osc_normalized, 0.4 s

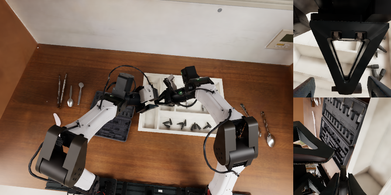R 373 5 137, -13 82 -56, 20 -54 -82, 11. L 373 18 152, 27 -80 -53, -96 -27 -9, 58. Camera 58 35 845, 43 3 -90, 10 -99 2

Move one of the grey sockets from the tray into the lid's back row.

[0.000, 0.000, 0.000, 0.000, 0.000, 0.000, 0.90, 0.010, -0.021, -0.021, 0.001, 0.002, -0.007, -0.24]
